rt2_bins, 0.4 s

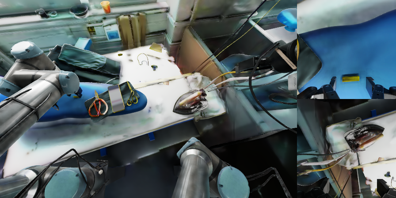R 373 -372 402, 45 0 -89, 0 100 0, 87. L 418 417 158, 0 0 -100, 15 99 0, 59. Camera 73 -1 751, 47 0 -88, -1 -100 -1

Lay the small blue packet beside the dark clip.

0 128 128 128 128 128 128 0 134 120 154 128 128 128 84
